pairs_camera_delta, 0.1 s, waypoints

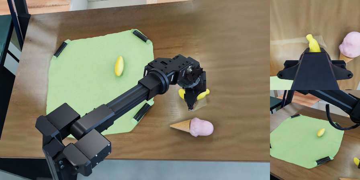R 134 12 754, 21 39 90, -6 92 -39, 23. Camera 730, -21 -41 -89

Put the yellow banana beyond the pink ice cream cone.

position x=+4 y=+8 z=+8 rotation rx=-0.7 ry=-0.3 rz=-0.1 grip=-5
